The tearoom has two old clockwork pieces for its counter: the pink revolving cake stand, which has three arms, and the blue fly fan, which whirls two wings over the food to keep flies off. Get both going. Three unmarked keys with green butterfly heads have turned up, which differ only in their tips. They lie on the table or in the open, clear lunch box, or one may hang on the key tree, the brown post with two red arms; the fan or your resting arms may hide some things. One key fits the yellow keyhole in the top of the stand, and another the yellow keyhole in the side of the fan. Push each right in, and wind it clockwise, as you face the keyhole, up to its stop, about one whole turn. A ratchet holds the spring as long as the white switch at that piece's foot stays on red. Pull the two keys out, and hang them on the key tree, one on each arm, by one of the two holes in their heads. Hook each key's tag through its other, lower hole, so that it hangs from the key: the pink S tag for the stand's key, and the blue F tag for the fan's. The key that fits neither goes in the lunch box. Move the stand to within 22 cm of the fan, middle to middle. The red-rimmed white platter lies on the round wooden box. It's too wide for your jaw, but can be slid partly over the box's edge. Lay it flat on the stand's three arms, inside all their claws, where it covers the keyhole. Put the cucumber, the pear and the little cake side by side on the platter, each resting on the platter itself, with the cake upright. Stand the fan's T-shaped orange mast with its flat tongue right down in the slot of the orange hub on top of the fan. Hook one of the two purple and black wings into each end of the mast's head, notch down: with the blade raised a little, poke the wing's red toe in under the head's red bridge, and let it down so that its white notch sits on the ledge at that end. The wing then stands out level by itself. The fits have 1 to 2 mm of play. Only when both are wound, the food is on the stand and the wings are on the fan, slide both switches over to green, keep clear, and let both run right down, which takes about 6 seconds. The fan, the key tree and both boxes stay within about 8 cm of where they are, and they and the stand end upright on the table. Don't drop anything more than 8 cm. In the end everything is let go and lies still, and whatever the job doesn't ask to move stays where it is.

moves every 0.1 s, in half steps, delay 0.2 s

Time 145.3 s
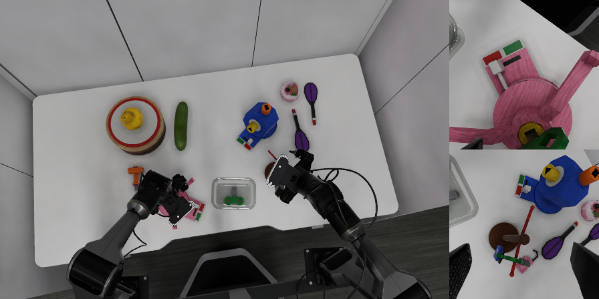C574 R538764308475583550543463582089 L455794291500600506422503437083

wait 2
L500498500500480500500
L500496500499462498500
L500492500500424497500
L500490500500398497500
L500490500499370496500
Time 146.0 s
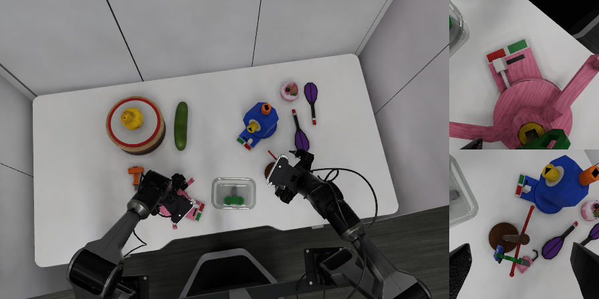C574 R538764308475583550543463582089 L455794291499600506433504426083

L499490498499356496500
L497490500499348496500
L497490500499346496500
L499490498499346496500
L499490498499348496500
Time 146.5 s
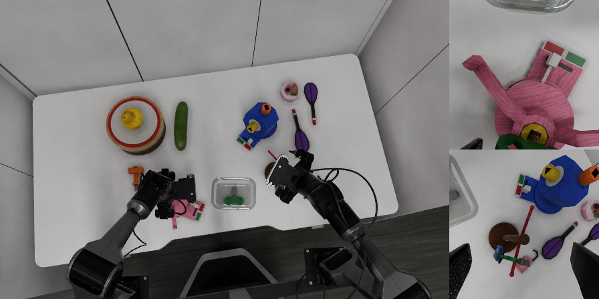C574 R538764308475583550543463582089 L456794291496600502523503403083

L499492498500348497500
L499492498500346497500
L500492497502346496500
L502492496500346497500
L502492496500348497500
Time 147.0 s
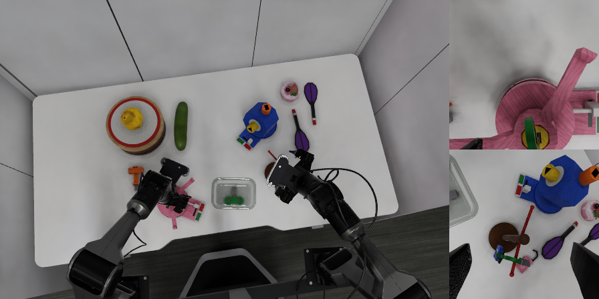C574 R538764308475583550543463582089 L455794292496600497596503473083

L502492496500350497500
L503492498500362497500
L504492499500374497500
L504492499500396497500
L506492501500412497500
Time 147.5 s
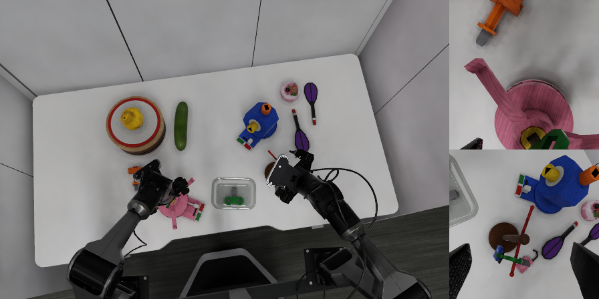C574 R538764308475583550543463582089 L454794292500600495574503567083

L506492501500436497500
L506492501500454497500
L504494499500474500500
L503494500500486500500
L503494500
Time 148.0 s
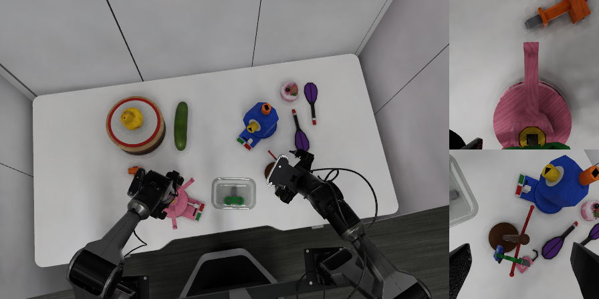C574 R538764308475583550543463582089 L454794292502600496539503592083

L503494500
L503494500
L503494500
L502494499
L502496499
L502496499
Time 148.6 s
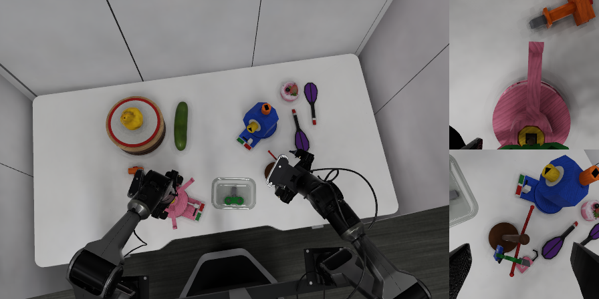C574 R538764308475583550543463582089 L454794292503600496536503593083

L502496499
L502496499
L503496500
L502496499
L503496500
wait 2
L502504499500498500500
L502510496500494500500
L502508496
L500508497
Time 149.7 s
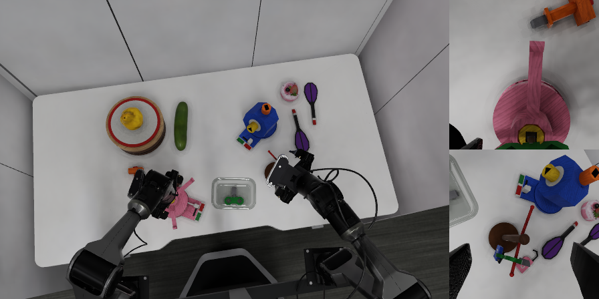C574 R539764308475583550543463582089 L454793292503600496535503594083

L500508497
L500506497
L500506497500500500466
L500506497500500500466
L499506498500500500479
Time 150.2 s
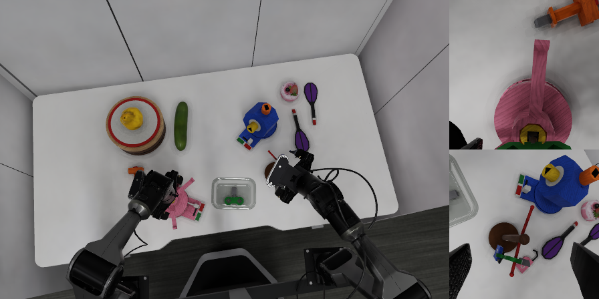C574 R539764308475583550543463582089 L454794291502600496534503594070

L499506498500500500487
L500506497500500500487
L500506497500500500487
L499506498
L499506498
L500506497
L500506497
L499506498
L499508498
L500506497
L500506497
L499506498
L499506498
L500506497
L499506498
L499506498
L500504497498512501490
L500500497498522501490
L500500500498554501490
L500500500501578502490
L500500500501598502490
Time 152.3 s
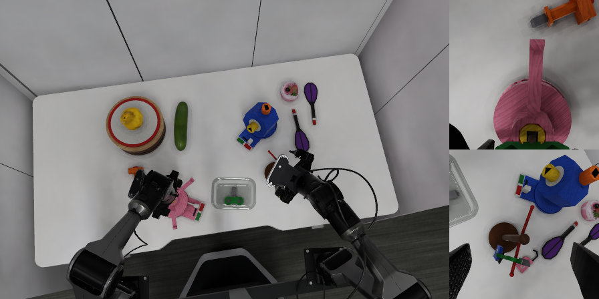C574 R539764308475583550543463582089 L455794291502600496543503590063

L502500499501606502490
L502500499501610502490
L502500499501612502490
L502500499501612502490
L502500499501612502490
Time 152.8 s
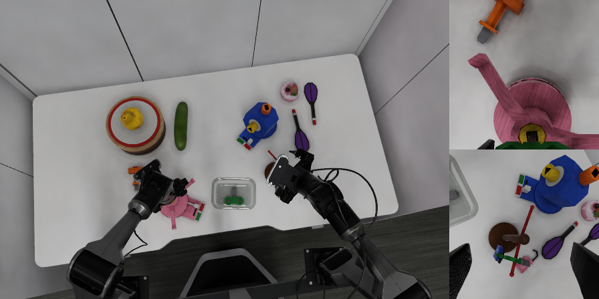C574 R539764308475583550543463582089 L455794292499600495591503542063

L502500499501610502490
L500500497501610502490
L500500497501610502490
L500500497501612502490
L500500497500612500490
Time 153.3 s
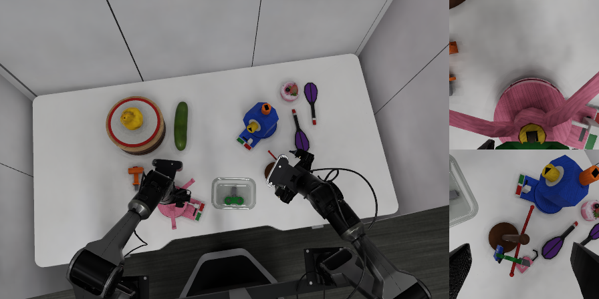C574 R539764308475583550543463582089 L456794292495600497595503469063

L500500497500612500490
L500500497501610502490
L500500497501610502490
L500500497500610500490
L499500496500610500490
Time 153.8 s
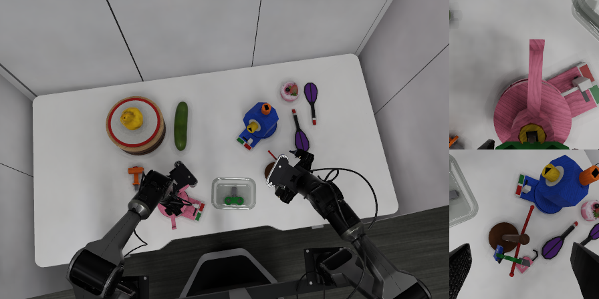C574 R539764308475583550543463582089 L456794291494600501547503412063

L499500496500604500490
L498500497500596500490
L498500497500578500490
L498500497500564500490
L499500496500550500490
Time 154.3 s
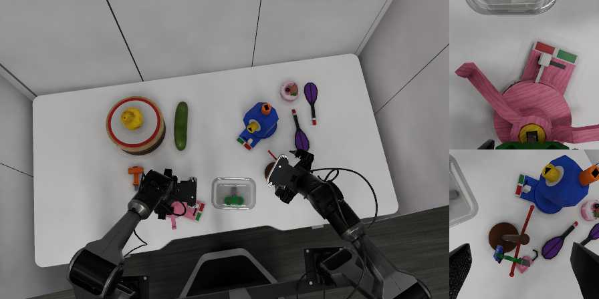C574 R539764308475583550543463582089 L456794291496600504480503402063

L499500496500542500490
L498500497500538500490
L498500497500538500490
L498500497500538500490
L498500497500538500490
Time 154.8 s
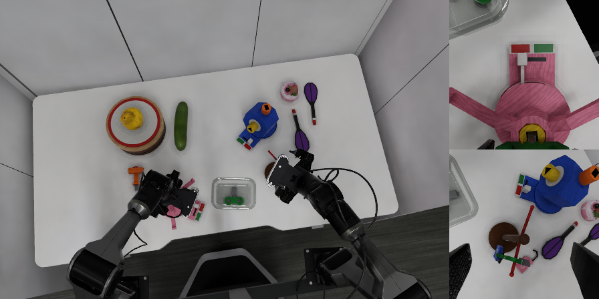C574 R539764308475583550543463582089 L456794290498600505452503412063

L498500497500534500490
L498500497500532500490
L498500497500520500490
L498500497500512500490
L498500497500492500490
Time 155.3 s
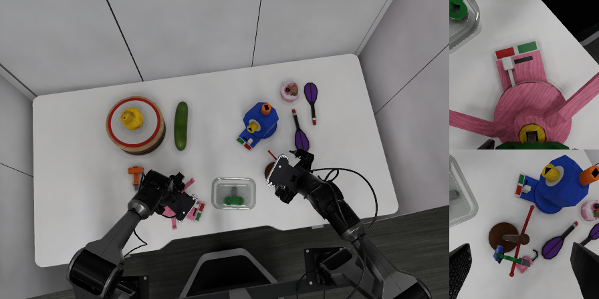C574 R539764308475583550543463582089 L456794290499600505435503424063

L498500497499476498490
L498500497499462498490
L498500497499454498490
L498500497499450498490
L498500497499448498490
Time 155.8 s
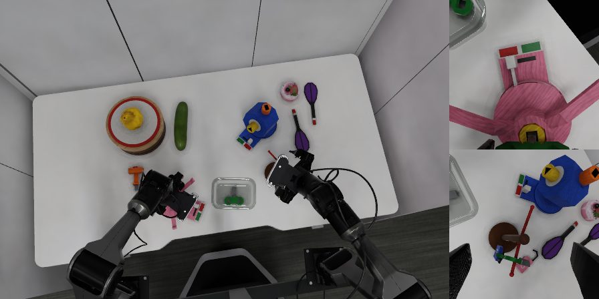C574 R539764308475583550543463582089 L456794290498600505447503416063

L498500497499458498490
L498500497499466498490
L498500497500480500490
L498500497500488500490
L496500495498492501490
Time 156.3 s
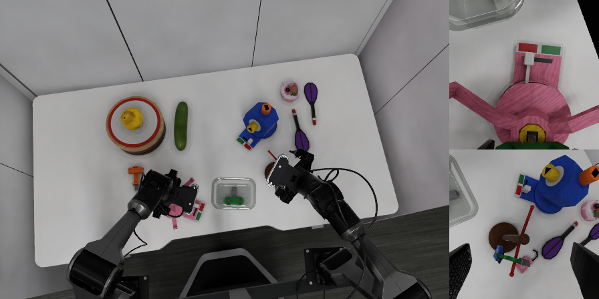C574 R539764308475583550543463582089 L456794291497600504470503405063

L496500495
L495500496
L495500496
L495500496
L496500495
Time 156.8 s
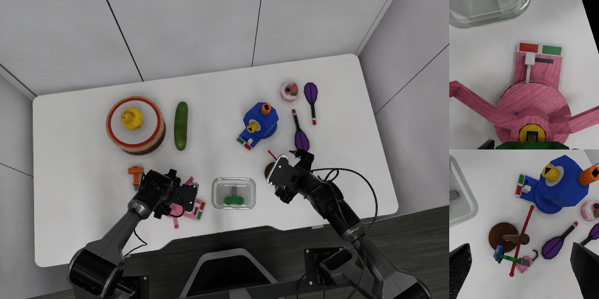C574 R539764308475583550543463582089 L456794291497600504472503404063

L496500495
L496500495
L495500496
L495500496
L495500496
L495500496
L496500495
R507490490500506507500 L496492495
R513480480501510512500 L496484495
R520468464501518522500 L496472495
R525460451502524529500 L496462495
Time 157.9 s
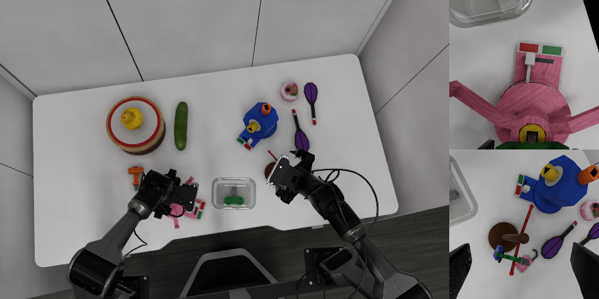C574 R540762307474581552545462581089 L456794291497600504473503404063

R524464449502524532500 L498446501
R519472453500520530500 L501438504
R513482465497514522500 L502438506506502498490
R506488472498510517500 L506440511508500497490
R501496484497506510500 L526446538521484489490
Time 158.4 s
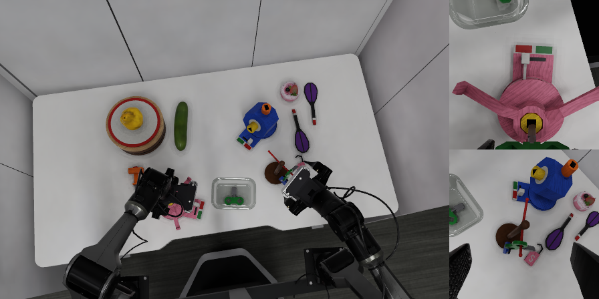C574 R545755298468575559562469572089 L456785289496600502474501403063

R498500491498504507500 L546452563537468482490
R496502495 L583456592546440465490
R495500496 L614456612551420448490
R495500496 L639466615542402430490
R495500496 L652482610528392418490
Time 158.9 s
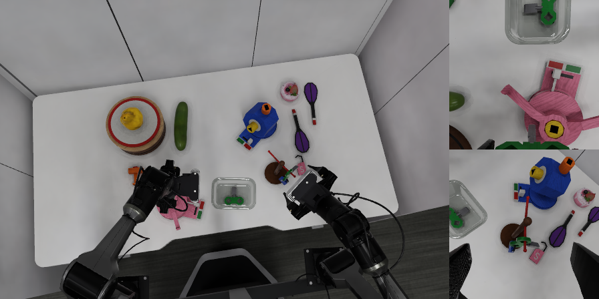C574 R545754297467574559565472571089 L465776300505598521505521402063

R495500496 L655498597512390407490
R495500496 L657504589503392399490
R495500496 L652504580494398391490
R495500496 L650502574490404385490
R496500498 L640500567485412378490
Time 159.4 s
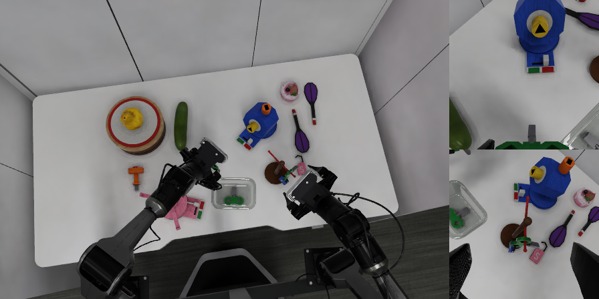C574 R545754297467574559565472570089 L493779318530585544580503440063

R496500498 L633496562484418374490
R496500498 L613490552483432377490
R495500496 L596490543483442382490
R496500498 L573492530482456398490
R496500498 L560494519486470413490
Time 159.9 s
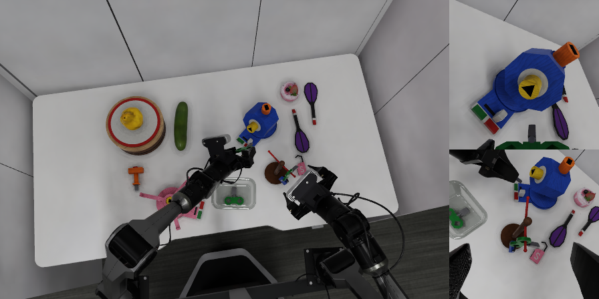C574 R545754297467574559565472570089 L516783330556557560573432497063

R496500498 L548496503493482438490
R496500498 L543494490498490458490
R496500498 L537492482503496478490
R496500498 L533490480506498488490
R496500498 L520486490508498494490
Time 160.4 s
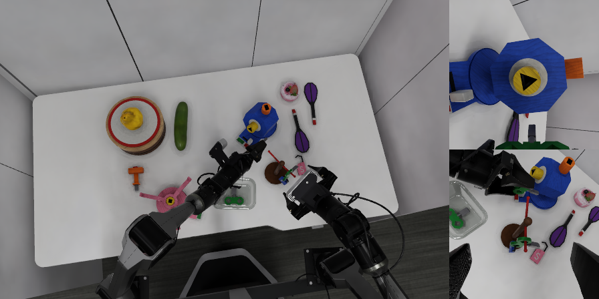C574 R545754297467574559566473570089 L525787330565540565540410515063

R496500498 L512486496509500495490
L506486501510500497490
L505484504510500497490
L504486502509500498490
L504486502509500498490
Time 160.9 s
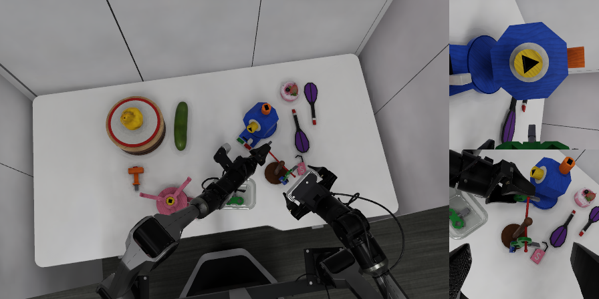C574 R545754297467574559566473570089 L527787328565539565538409516063

L504486502509500498490
L506486501510502500490
L506486501510502500490
L506486501510502500490
L504486502510502500490
L506486501510502500490
L506486501510502500490
L504486502510502500490
L504486502510502500490
L507482502514502499490
L510476503519502498490
L511476501519502498490
L508480501514502499490
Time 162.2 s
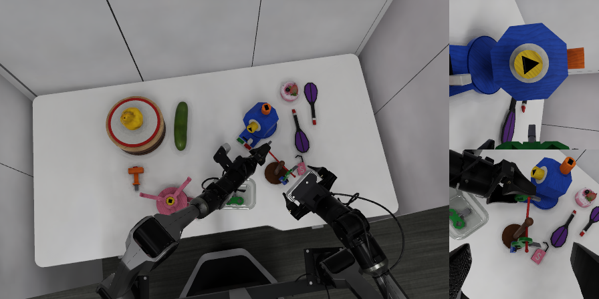C574 R545754297467574559566473571089 L527786328565538566538409515063

L504488499507502500490
L500496500502500499490
L501496502
L501494502
L500490503
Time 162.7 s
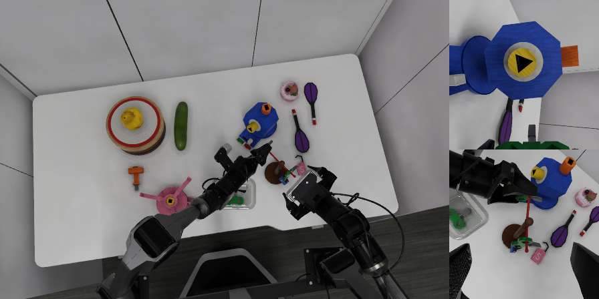C574 R545754297467574559566473571089 L528786328565537566538408515063

L500488503507500500490
L501488504507500500490
L501488504507500500490
L501488504507500500490
L501488504507500500490
L501488504507500500490
L501488504507500500490
L502488503506500498490
L501490502
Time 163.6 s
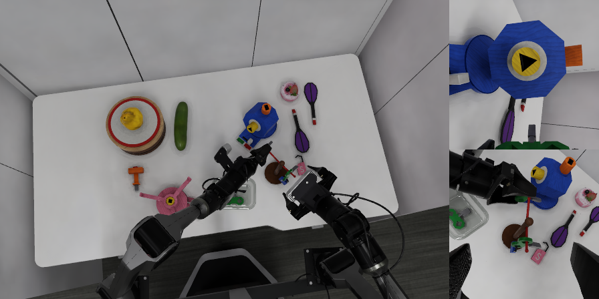C574 R545754297467574559566473571089 L528786328565537566538409514063

L501492502
L501492502
L501494502
L501494502
L501494502
L501494502
L501494502
L501494502
L501494502
hold
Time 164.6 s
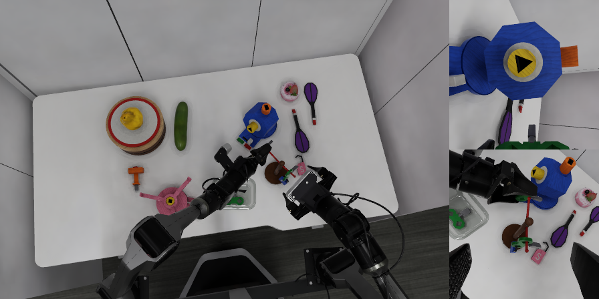C574 R545754297467574559566473571089 L528785328565536566538408513063

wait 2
L497496500504502505490
L496496501507504510490
L491496502510504513490
L491494502511506517490
L492494499509506515490
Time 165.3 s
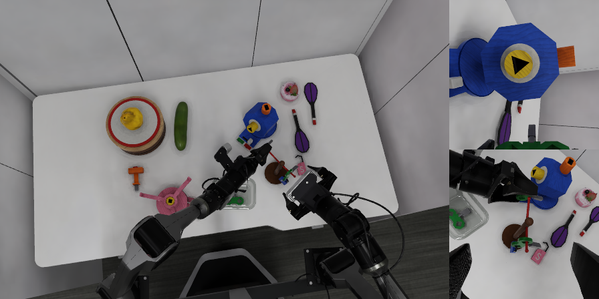C574 R545754297467574559566473571089 L527785329565536567540409510063

L493496498509506515490
L500498493506504511490
L506502488503502508490
L506502488
L504500489
